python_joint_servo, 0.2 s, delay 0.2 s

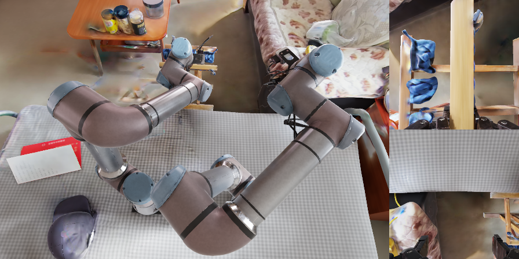R joints 46 -126 110 -94 -70 -41, 375 -280 774, 48 2 -87, -2 100 2, 88. L joints 59 -83 111 -145 -76 -116, 623 95 581, 51 0 -86, -86 0 -51, 30. Camera -193 4 1435, 47 3 -88, 7 -100 0
right.servo_j([0.801, -2.205, 1.918, -1.634, -1.214, -0.713])
right.gripper.move(0.088)
left.servo_j([1.035, -1.452, 1.929, -2.523, -1.318, -2.028])
left.gripper.move(0.030)

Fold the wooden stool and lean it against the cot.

left.servo_j([1.006, -1.530, 1.974, -2.452, -1.321, -2.063])
left.gripper.move(0.000)
